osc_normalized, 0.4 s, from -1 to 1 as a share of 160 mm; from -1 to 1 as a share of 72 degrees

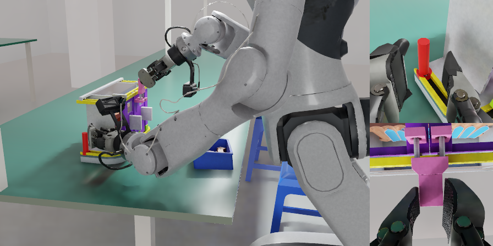R 405 9 215, 78 5 -62, -3 100 4, 22. L 485 176 98, 87 -49 0, -49 -87 1, 30. Camera -28 1159 452, 25 -92 -29, -97 -26 0

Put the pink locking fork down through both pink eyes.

[0.003, -0.005, -0.058, 0.000, 0.000, 0.000, 1.00, 0.000, 0.000, 0.000, 0.000, 0.000, 0.000, 0.50]
